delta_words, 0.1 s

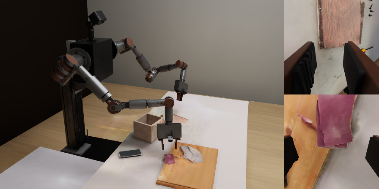R 165 856 1411, 3 97 -23, -100 1 -7, 72. L 308 792 2056, -17 86 -47, -61 -47 -64, 26. Camera 936, 0 34 94, 100 0 0

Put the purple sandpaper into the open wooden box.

R left 2 down 16 near 2 tipaway 0 L right 0 close 1
